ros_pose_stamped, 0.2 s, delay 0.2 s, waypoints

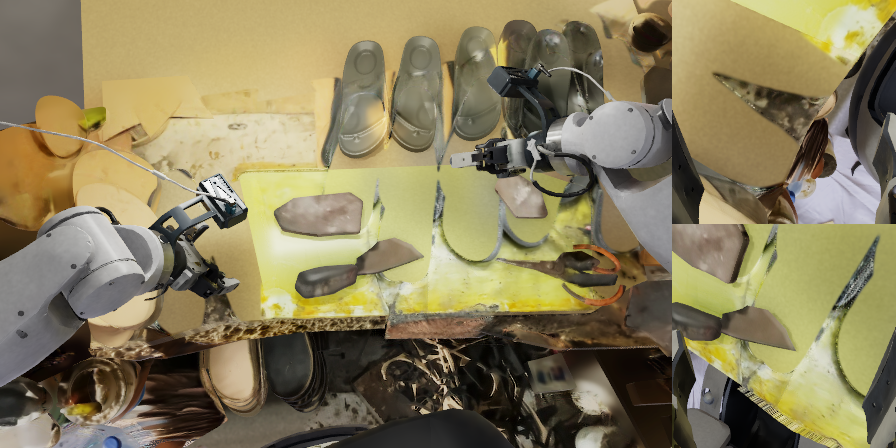R 512 -266 174, 37 53 -76, 17 -85 -50, 87. L 413 133 163, 24 -40 -88, -86 -51 0, 87. Camera 127 2 957, 37 -5 -93, -14 -99 0
right_pose: {position: {x: 0.5124, y: -0.2664, z: 0.1742}, orientation: {x: -0.939, y: -0.033, z: -0.205, w: 0.275}}
right_gripper: {position: 0.0872}
left_pose: {position: {x: 0.4130, y: 0.1335, z: 0.1628}, orientation: {x: 0.843, y: -0.481, z: 0.210, w: 0.119}}
left_gripper: {position: 0.0874}

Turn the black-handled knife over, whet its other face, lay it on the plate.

finished: true
